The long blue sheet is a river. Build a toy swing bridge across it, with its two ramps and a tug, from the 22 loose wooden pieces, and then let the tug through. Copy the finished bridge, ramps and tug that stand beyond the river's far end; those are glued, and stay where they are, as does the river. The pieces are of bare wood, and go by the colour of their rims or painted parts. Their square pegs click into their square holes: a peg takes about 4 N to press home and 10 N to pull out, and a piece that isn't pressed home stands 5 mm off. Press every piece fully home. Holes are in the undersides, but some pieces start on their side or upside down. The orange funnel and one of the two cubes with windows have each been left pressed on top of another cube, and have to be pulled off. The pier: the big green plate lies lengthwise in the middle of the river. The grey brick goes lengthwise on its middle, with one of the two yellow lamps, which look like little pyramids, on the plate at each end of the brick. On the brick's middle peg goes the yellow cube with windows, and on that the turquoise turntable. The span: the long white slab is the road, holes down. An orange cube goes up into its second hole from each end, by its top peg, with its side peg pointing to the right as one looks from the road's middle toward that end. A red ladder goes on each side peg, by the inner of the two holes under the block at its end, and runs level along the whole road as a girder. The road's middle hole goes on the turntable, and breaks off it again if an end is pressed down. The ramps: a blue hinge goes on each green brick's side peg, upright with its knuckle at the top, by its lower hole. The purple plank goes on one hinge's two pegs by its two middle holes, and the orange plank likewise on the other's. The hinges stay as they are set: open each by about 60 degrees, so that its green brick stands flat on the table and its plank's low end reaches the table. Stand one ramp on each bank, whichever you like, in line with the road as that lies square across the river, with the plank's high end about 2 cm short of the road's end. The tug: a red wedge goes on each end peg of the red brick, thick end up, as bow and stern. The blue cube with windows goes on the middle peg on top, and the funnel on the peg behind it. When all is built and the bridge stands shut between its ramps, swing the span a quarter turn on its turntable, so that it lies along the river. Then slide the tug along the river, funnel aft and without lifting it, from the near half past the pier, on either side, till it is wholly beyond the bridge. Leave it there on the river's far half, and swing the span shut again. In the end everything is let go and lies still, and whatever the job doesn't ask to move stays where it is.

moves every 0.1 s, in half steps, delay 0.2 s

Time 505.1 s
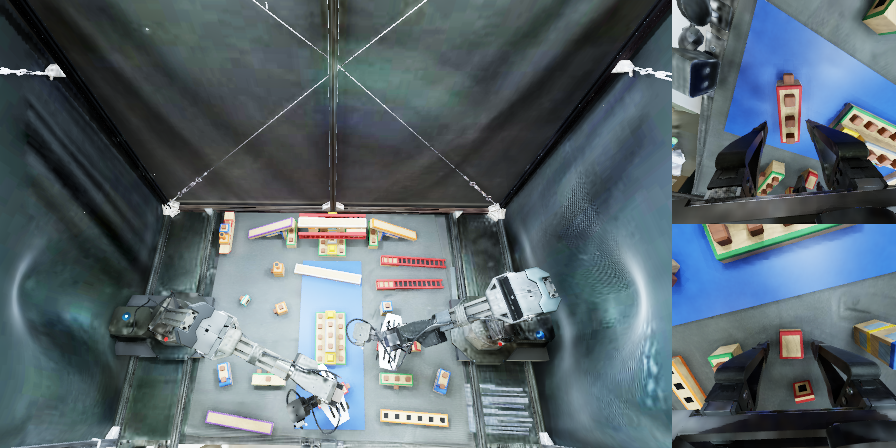C563 R534805298484599504522500598053 L499800263503600498454503589052

L487532509503498506500
L487530505503498506500
L485530507503498508500
L485530507503498508500
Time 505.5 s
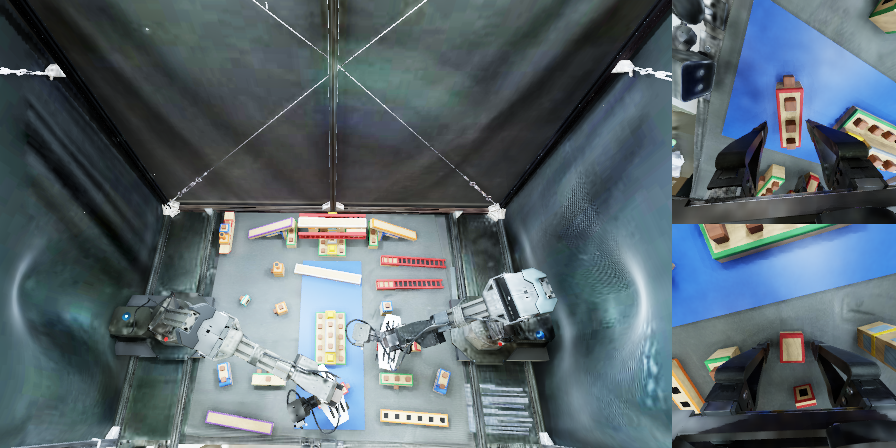C563 R534806298484599504522500598053 L499801263503600498454503589052

L489522505503500506500
L494512503
L498506504
L498504502
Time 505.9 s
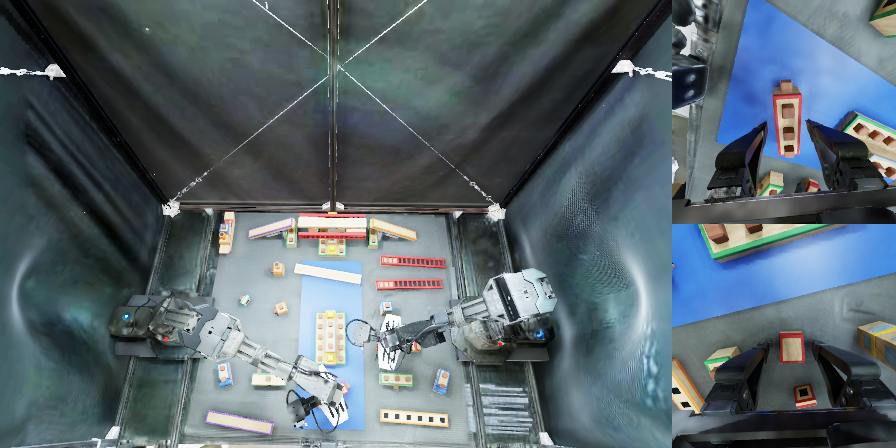C563 R534806298484599504522500598053 L498804264500600500454500589052

hold
hold
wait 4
R498500502500500502460 L500500498500500500460
R498500502500500502460 L500502498500500500460
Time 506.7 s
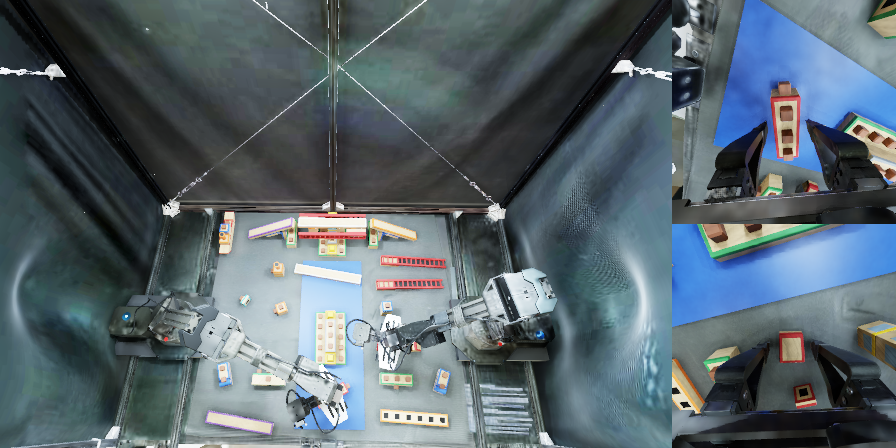C563 R534806298484599504522500597053 L497805264499600500454500589052

R498498500500500502460 L500500498500500500460
R500500502500502500471 L502500500500500500469
R500500500500500500471 L502498500500500500469
R500500502500500500471 L502500500500500500469
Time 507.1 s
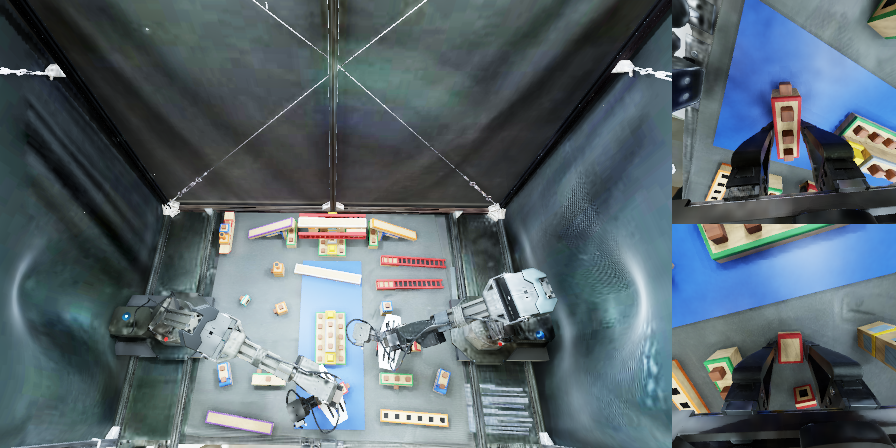C563 R534806298483599504523500597030 L497805264499600500454499589031

L506474497498500496490
L513446493497500494490
R492476497498500502490 L513406495497500494490
R484454495497500506490 L513370493497500492490
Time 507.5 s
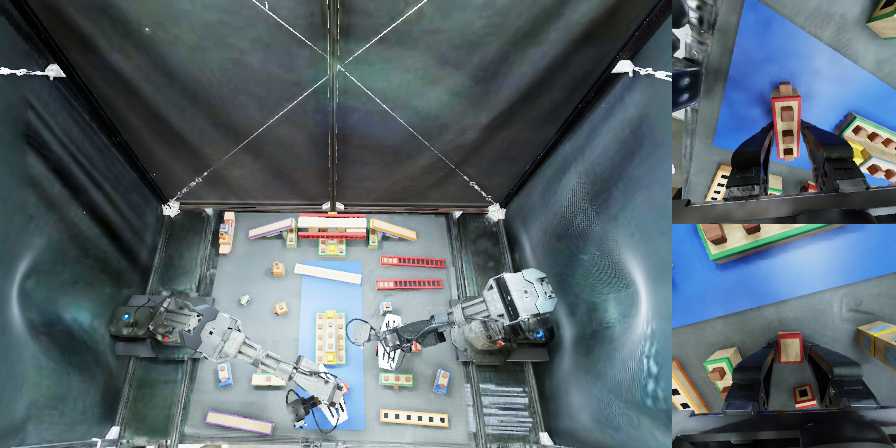C563 R534806299483599504523500597030 L497803264498600501454499589031

R471434483491508515490 L505376527515510495490
R460424472484516523490 L499402556530520499490
R447444461473526534490 L492444586548526507490
R436466454466534539490 L491466596556530507490
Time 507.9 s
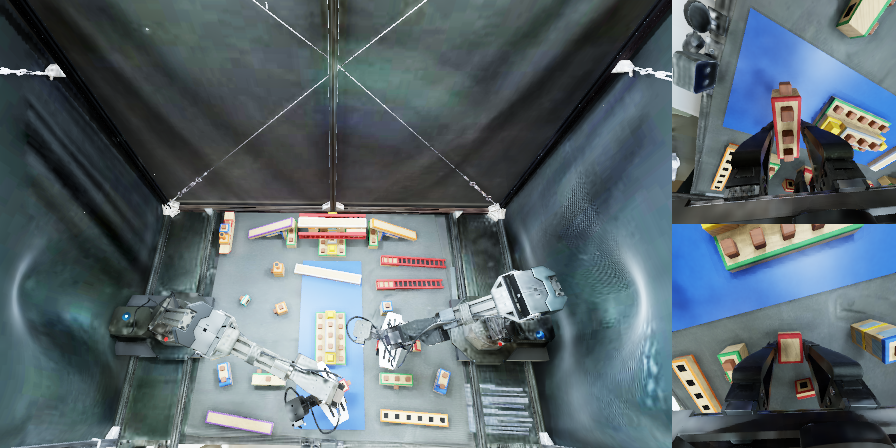C563 R532798297478597501527505596030 L497789268497600509458490590031

R436484458464538541490 L491474600559530512490
R443492466464540541490 L491482600561530516490
R448490473464540541490 L489480599564528520490
R450488481464540539490 L489474597566526520490
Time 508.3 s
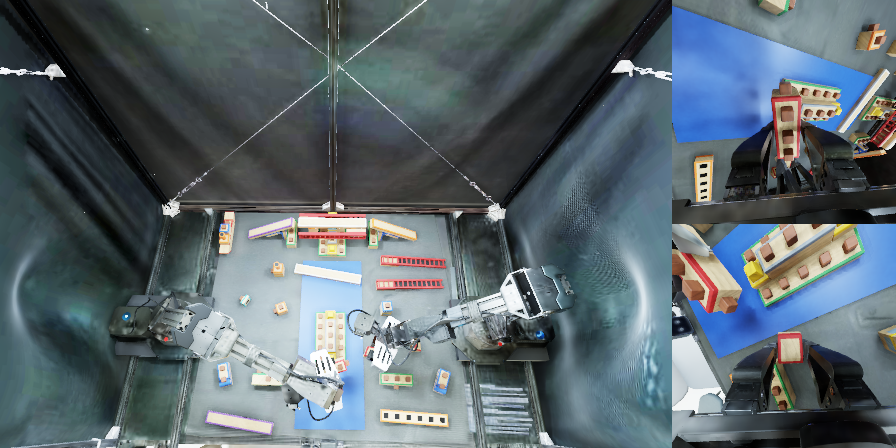C563 R521793291453588489543533584030 L495785284495590543476458587031

R455486492464540537490 L491462590566524522490
R458486500466542537490 L492454582566524524490
R465484509466540539490 L497438574568522523490
R468482517466542539490 L498428564568520523490
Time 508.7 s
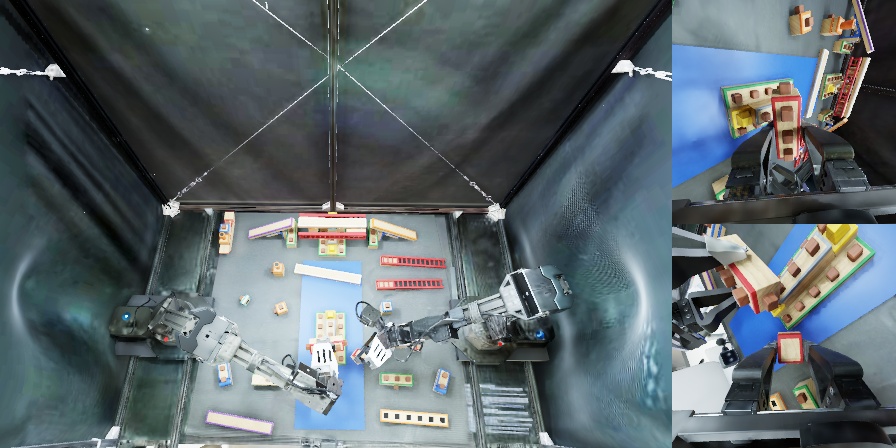C563 R513790290431571487552561560030 L494780299494567574496426567031

R475476526468540541490 L499424548566516520490
R481474530470538543490 L500424538563512518490
R488466537469536547490 L500432524553510515490
R498464542471534547490 L500442516543508512490
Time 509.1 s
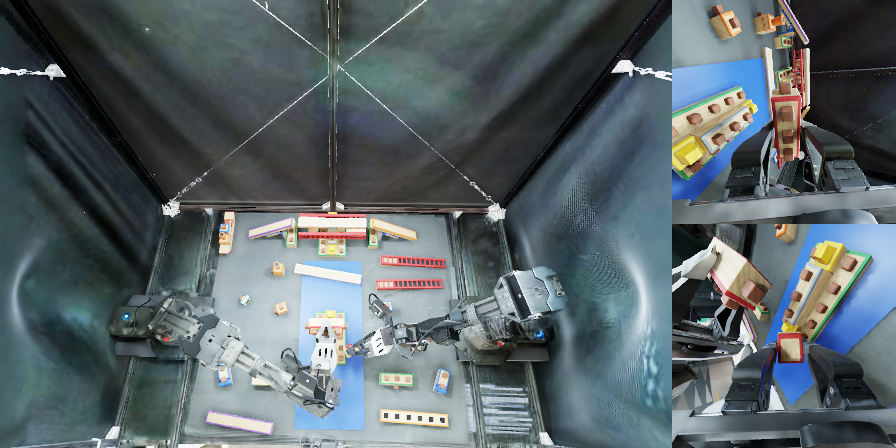C563 R508786295413549496546584531031 L494768308496534594511407534031

R512460545471530549490 L501458508531504509490
R522458544473528552490 L500470504523504508490
R536448542475522556490 L500482502514502505490
R547444537477518556490 L500490502508502505490
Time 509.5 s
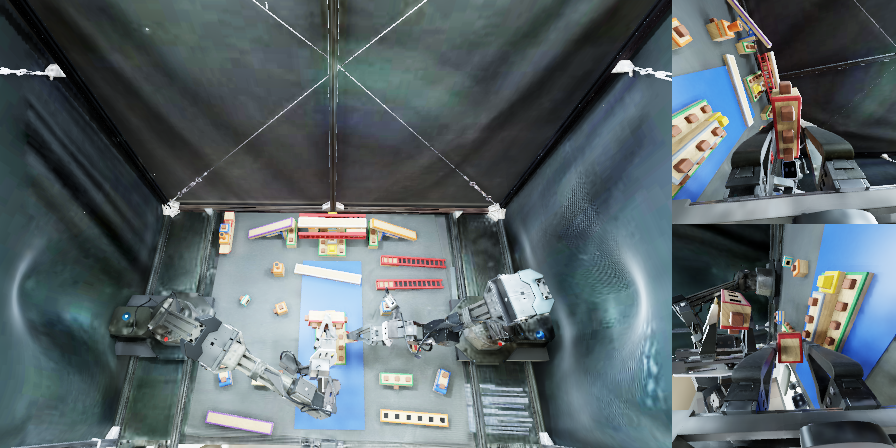C563 R509778304402520508521598504031 L494761310497515599516402515031

R546444526479510550490 L500494502
R538444518484506547490 L500494502
R503462510491502529490 L500494502
R472478503499500514490 L500496502
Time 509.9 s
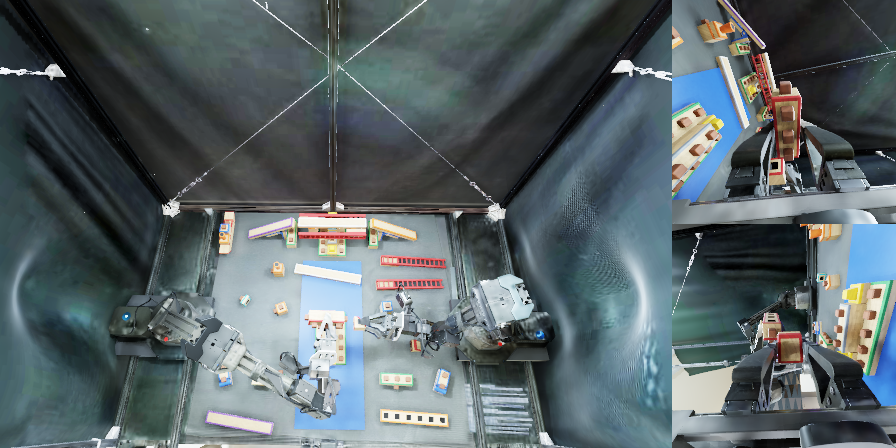C563 R515767310402488517485598487030 L494761310498513599517402513031

R462490502 L500496502
R466494501 L498496502
R478498498 L500496500
R488498497 L500496500
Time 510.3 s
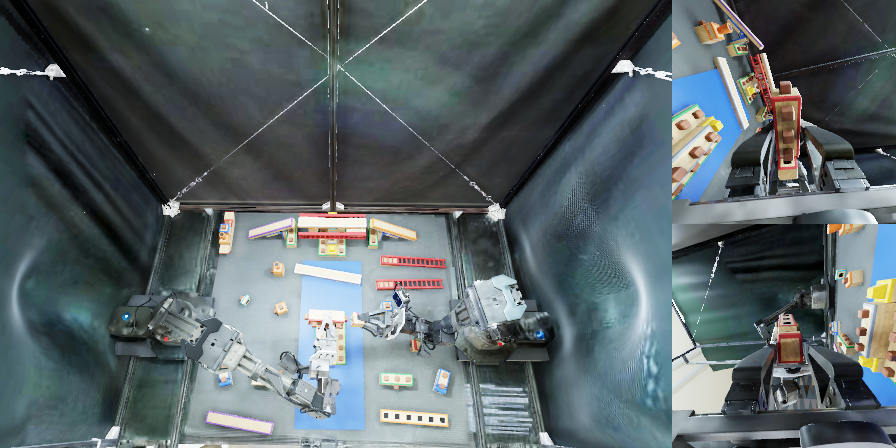C563 R511765310403484517482597486030 L494760310498511599518402511031

R494498497
R496500498
R496500500
R496500498
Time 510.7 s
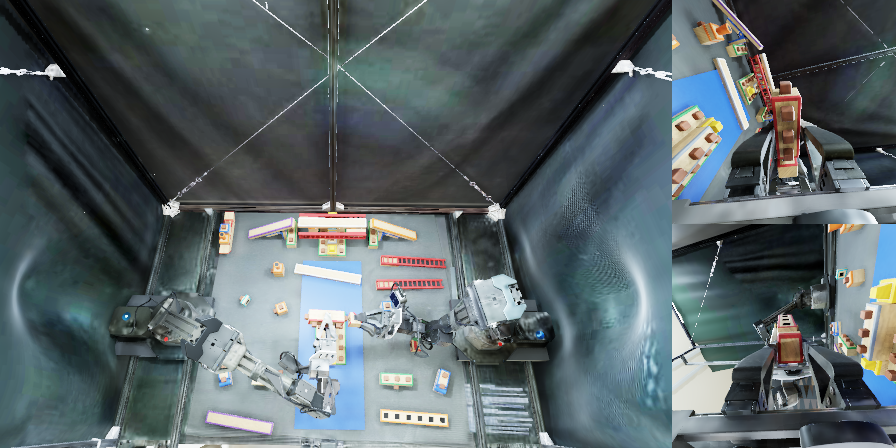C563 R510765310403484517482597486030 L494760310498511599519402511031

hold
hold
hold
hold
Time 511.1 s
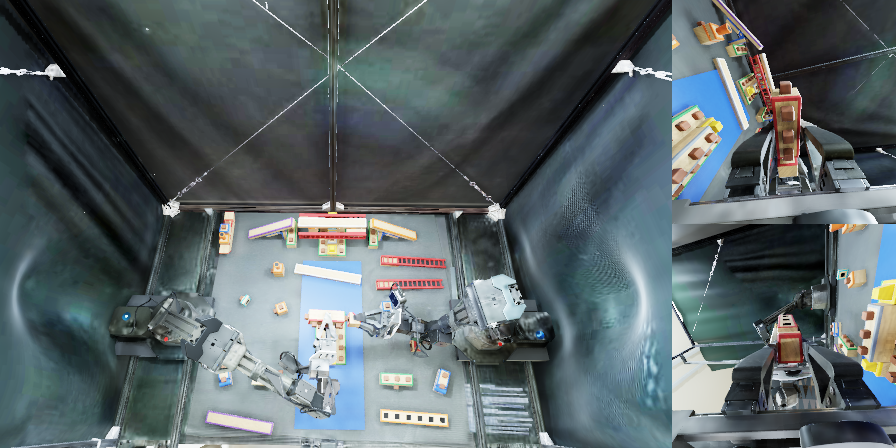C563 R510765310403484517482598487030 L494760310498511599519402511031

R500502502
R502500504500502500490
R500498502
R498496502
R496494500
R496494498500500502490
R494488499
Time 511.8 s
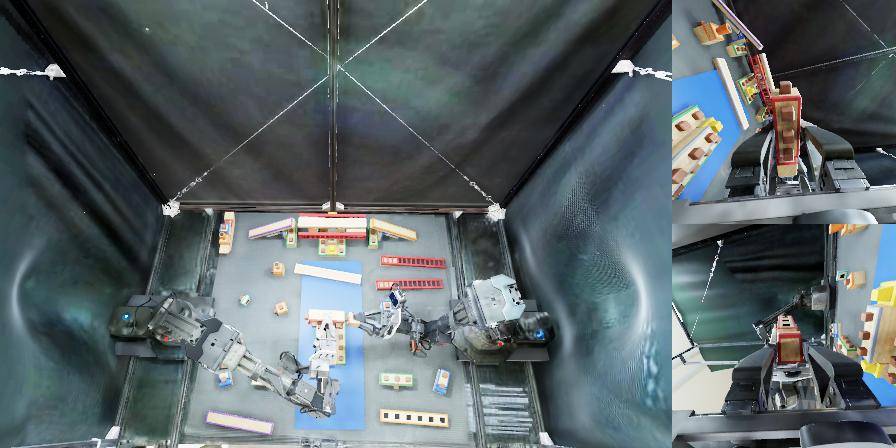C563 R509765311403484517482598488030 L494760310498511599519402511031

R494486499499500506490
R492486497499500506490
R492484497499500506490
R494488497
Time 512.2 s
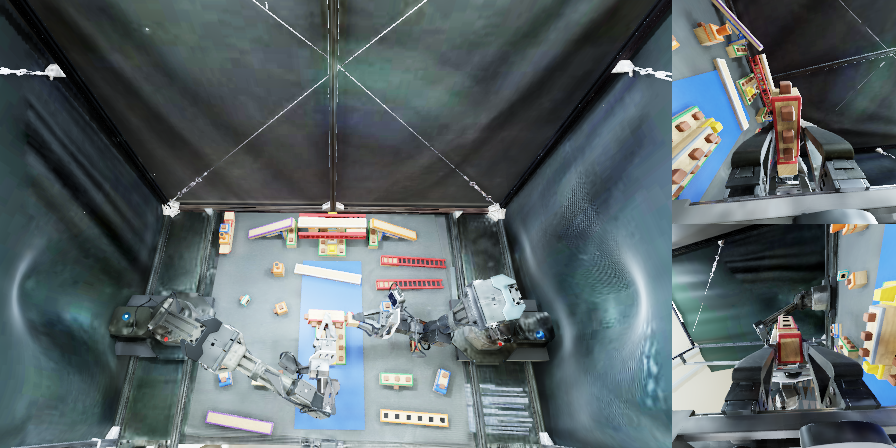C563 R508764311403483518481597487030 L494760310498511599519402511031

R496492498
R492492497 L506500501500502500490
R486494495 L512500501500504498490
R482494494500498500490 L516498502
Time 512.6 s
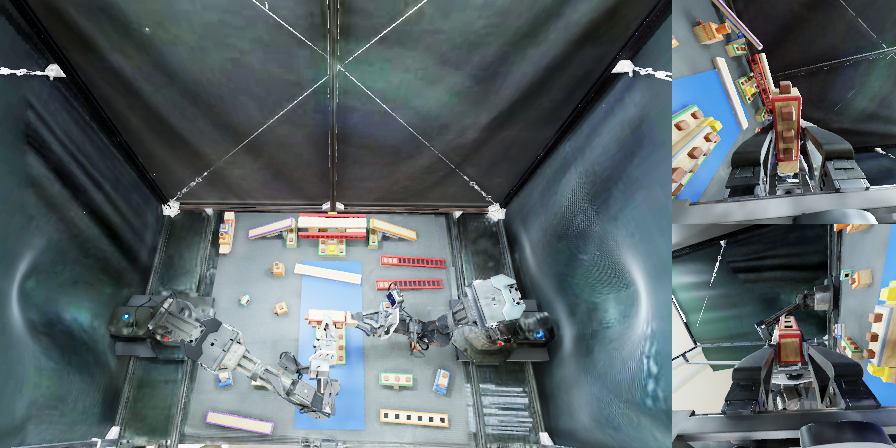C563 R507763310403482518480597488030 L494760310499511599518402511031

R482492494 L522500502502506498490
R486492495 L520500500502506496490
R488492495 L520500500503506494490
R492498499 L510502501502502496490
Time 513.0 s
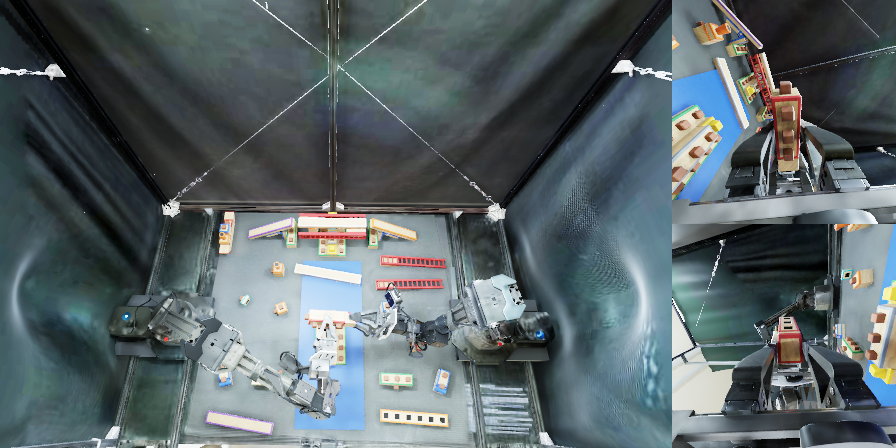C563 R507763310403483518480597488030 L494760310498512599519403512031

R498500502500500500490 L500502502500500498490
R502504504 L494502501500498498490
R503508506500502496490 L490502499
R503506506 L490504501
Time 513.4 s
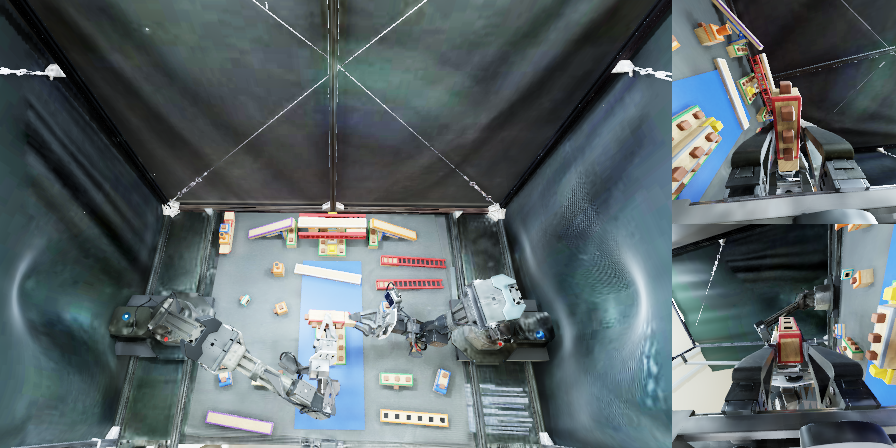C563 R506763310403483517480597488030 L494760310498512599519403512031

R504506504 L492500501
R504502502 L492498503
R504502504 L492500503
R504502504 L494498501
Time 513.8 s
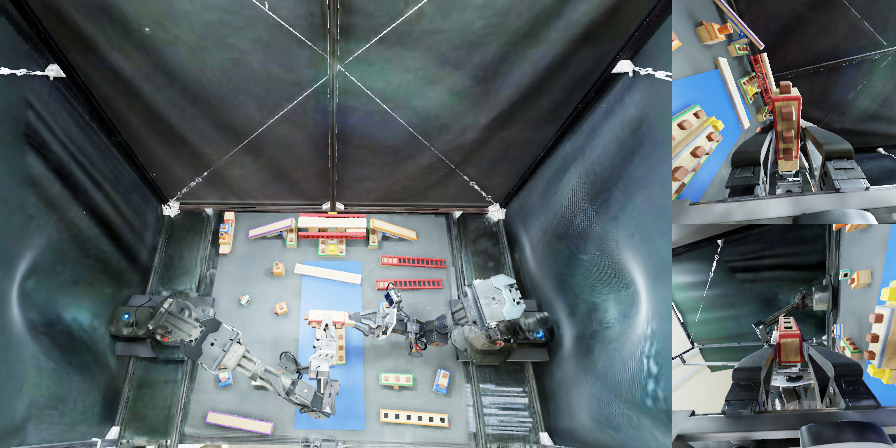C563 R506764310403484517481597488030 L494760310498512599518403512031

R504502504 L492498501
R504502504 L492498501
R504502504 L494498499
R504502504 L492498499
R504502504 L494498501
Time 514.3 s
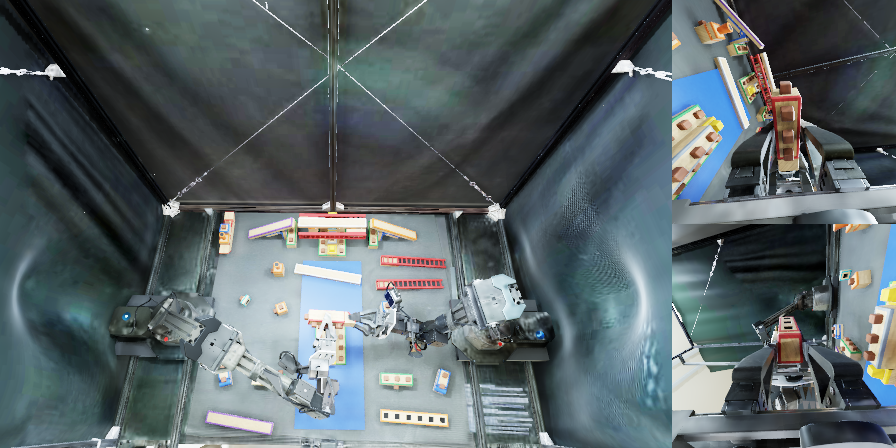C563 R506763311403483517481597488030 L494760310499512599518402512031

L494498501
R504502502 L494498499
L494498499
R504502504 L494498499
L494498499
L494500501
R502502502 L494500501
R502502502498502500516 L494500501
R502502502498502500516 L494498501
R502502502500502500514 L496500500
R502504496
R502502496 L504504498
R502502496 L504504498
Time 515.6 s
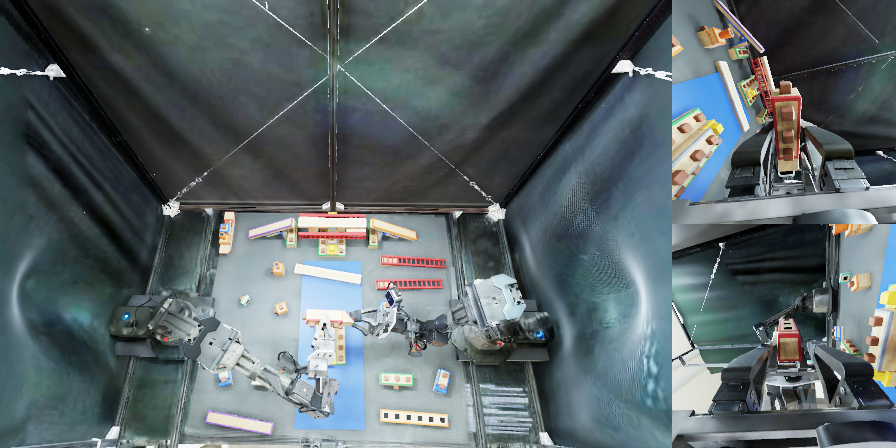C563 R506763311403483519481597488045 L493760310497512599518402512031

R500502496 L504504500
L504502500
R500502496
hold
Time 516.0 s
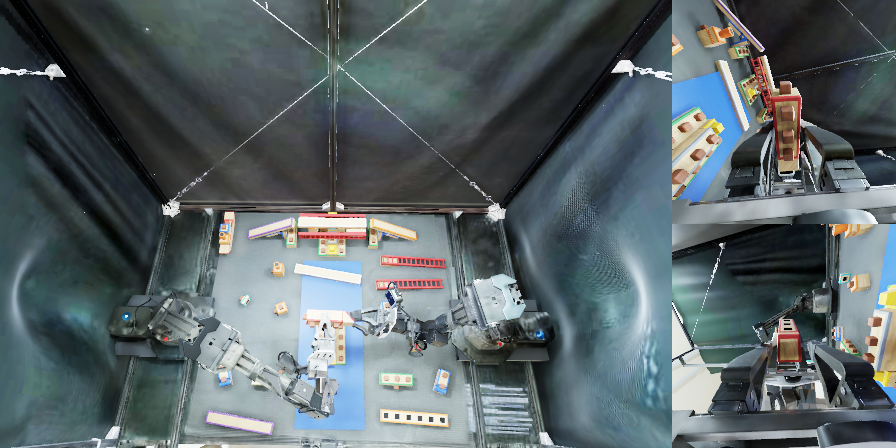C563 R507764312403484519481597488045 L493760310497512599518402512031

hold
R518502498
R537504495
R556518483503498492508 L502492500501498494490
R567532474506496482508 L504484500501498488490
